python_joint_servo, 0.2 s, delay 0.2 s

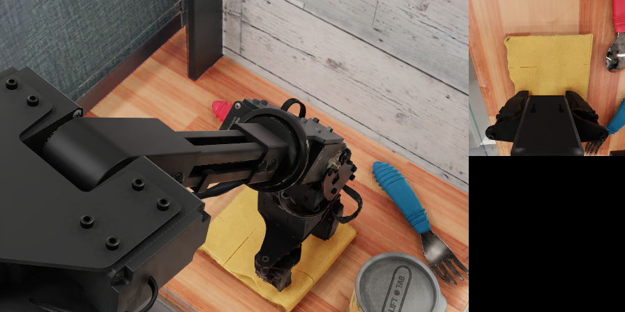R joints -2 13 33 0 42 -90, 280 -10 22, 2 1 -100, 100 -3 2, 49. Camera 14 -155 601, 44 36 -82, 63 -78 0
arm.servo_j([-0.029, 0.227, 0.584, -0.007, 0.739, -1.565])
arm.gripper.move(0.049)

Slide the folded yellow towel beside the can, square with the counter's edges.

arm.servo_j([-0.058, 0.251, 0.572, -0.018, 0.753, -1.562])
